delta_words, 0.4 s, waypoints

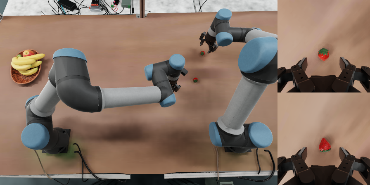R 445 966 720, 0 100 -1, 55 0 -84, 70. L 169 963 428, 0 100 0, 68 0 -74, 70. Camera 1033, -2 93 37, 100 2 0

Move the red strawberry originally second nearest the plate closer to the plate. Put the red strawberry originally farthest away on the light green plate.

R right 2 down 2 away 3 tipaway 0 open 1 L right 4 down 3 near 1 tipaway 0
